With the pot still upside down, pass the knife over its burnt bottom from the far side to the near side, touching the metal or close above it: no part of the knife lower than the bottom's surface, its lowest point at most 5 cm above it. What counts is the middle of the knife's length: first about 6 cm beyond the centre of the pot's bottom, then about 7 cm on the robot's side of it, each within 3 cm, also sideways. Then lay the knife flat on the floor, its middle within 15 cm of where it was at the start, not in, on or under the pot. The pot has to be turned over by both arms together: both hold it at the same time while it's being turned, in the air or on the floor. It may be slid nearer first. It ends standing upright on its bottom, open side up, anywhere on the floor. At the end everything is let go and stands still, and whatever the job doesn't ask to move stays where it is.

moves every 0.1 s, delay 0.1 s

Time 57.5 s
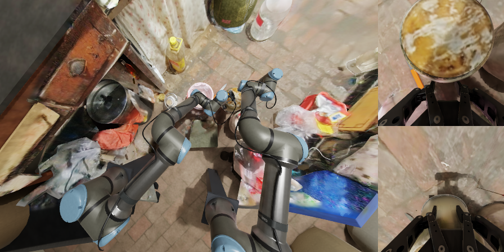C583 R600754332484598493535499406056 L550755315522597509535501406056

R496501500 L503499500
R496501500 L503498500
R496501500 L502498500
R496500500 L502497499
R496499500 L503495500
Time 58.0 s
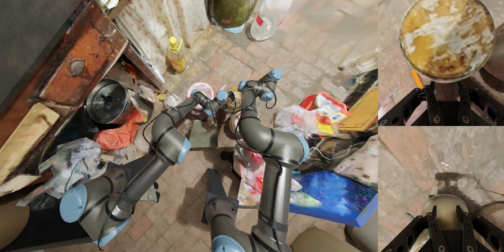C583 R600754332484598493535500406056 L550756314521597509535501406056

R497498500 L503493501
R497498501 L503493501
R497499501 L504494501
R497500501 L504496501
R498500500 L504496502
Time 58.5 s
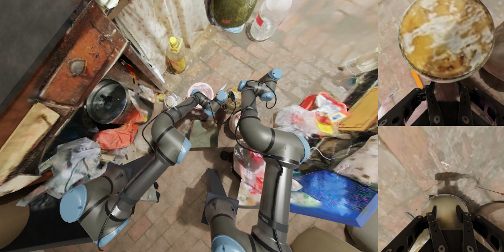C583 R600753332484598493535499406056 L550755314521597509535501406056

R497501500 L503497501
R497501500 L503497501
R497501500 L503497500
R497501500 L503497500
R497502500 L503497500
R497501500 L503496501
R497501500 L503496501
R497502499 L503496501
R497501501 L504495502
